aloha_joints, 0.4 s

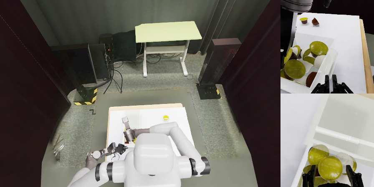R joints 61 -10 -109 -69 124 10 -69, 378 132 87, 43 3 -90, 26 -96 9, 67. L joints 20 48 24 -81 -22 -32 -49, 243 169 75, 25 -91 -34, -96 -27 0, 7. Camera -109 47 1405, 57 -2 -82, -5 -100 -2
[0.347, 0.844, 0.416, -1.418, -0.379, -0.565, -0.851, 0.10, 1.070, -0.169, -1.904, -1.200, 2.167, 0.172, -1.210, 0.96]

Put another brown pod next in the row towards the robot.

[0.347, 0.844, 0.416, -1.418, -0.379, -0.565, -0.851, 0.00, 1.060, -0.179, -1.912, -1.167, 2.160, 0.177, -1.190, 0.87]
